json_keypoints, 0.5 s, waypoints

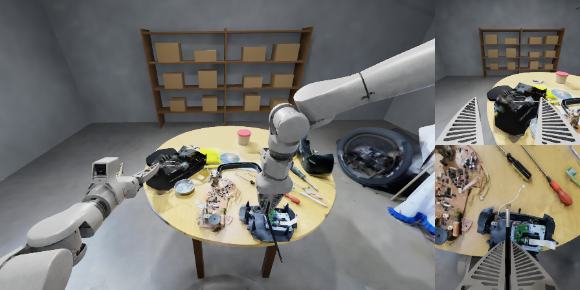R 285 -135 92, 6 1 -100, 4 -100 0, 7. L 387 312 203, 97 0 -24, 0 -100 0, 118. Base. Camera -121 24 590, 86 1 -51, 0 -100 -1
{"right": {"points": [278.3, -136.1, 211.8, 285.0, -122.1, 92.0, 286.0, -148.9, 91.9]}, "left": {"points": [270.2, 312.6, 232.4, 386.4, 243.1, 203.2, 386.9, 381.4, 203.3]}, "base": [0.0, 0.0, 0.000]}

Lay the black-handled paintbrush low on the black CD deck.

{"right": {"points": [275.4, -121.1, 205.0, 284.3, -110.2, 85.3, 282.9, -132.1, 85.3]}, "left": {"points": [270.3, 312.5, 232.5, 386.5, 243.2, 203.2, 386.8, 381.5, 203.4]}, "base": [-0.2, -0.2, 0.000]}
